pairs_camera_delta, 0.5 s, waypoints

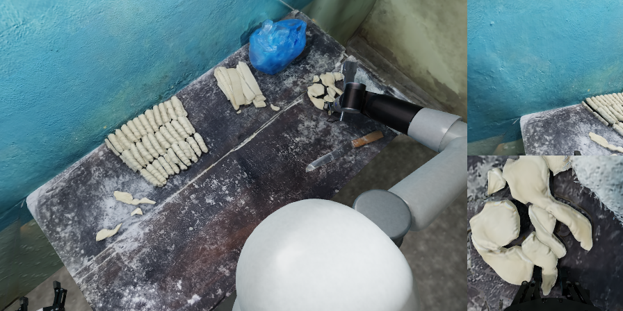R 380 -179 1150, 9 -3 100, 97 21 -8, 26. L -453 329 700, -43 -70 58, 89 -42 16, 69. Camera 1021, 0 -37 -93

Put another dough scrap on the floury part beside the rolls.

R: position x=-1 y=-1 z=-7 rotation rx=+0.1 ry=-0.1 rz=-0.1 grip=-7 | L: position x=+0 y=+0 z=+0 rotation rx=+0.0 ry=+0.0 rz=-0.1
